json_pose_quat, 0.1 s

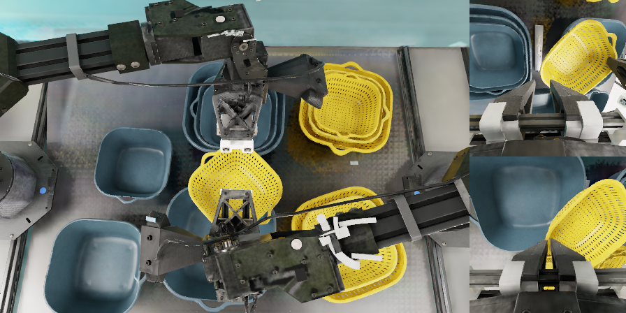R -88 -4 161, 23 -2 -97, 97 -1 23, 2. L 72 -2 198, -24 -3 -97, -97 0 24, 22. Camera -129 12 716, 29 -2 -96, 2 -100 3
{"right": {"position": [-0.088, -0.004, 0.161], "rotation": [0.089, 0.707, 0.697, 0.075], "gripper": 0.002}, "left": {"position": [0.072, -0.002, 0.198], "rotation": [0.094, 0.702, -0.702, -0.075], "gripper": 0.022}}

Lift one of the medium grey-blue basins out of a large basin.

{"right": {"gripper": 0.000}, "left": {"position": [0.065, -0.001, 0.177], "rotation": [0.090, 0.697, -0.706, -0.082]}}
